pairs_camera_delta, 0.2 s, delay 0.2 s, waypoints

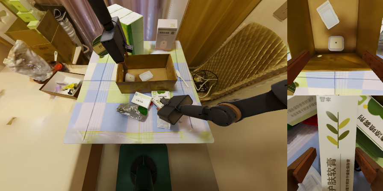R 105 61 468, -33 4 94, 73 -63 28, 51. L -91 -182 417, 20 40 90, -1 92 -40, 72. Base. Head 0 66. Camera 494, 0 -41 -91

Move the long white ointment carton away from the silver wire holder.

R: position x=-2 y=+1 z=+0 rotation rx=+0.0 ry=+0.2 rz=+0.0 grip=-5 | L: position x=-1 y=+0 z=+1 | base forward=+0 left=+0 turn_left=+0.0 | head pan=+0.0 tilt=-0.1
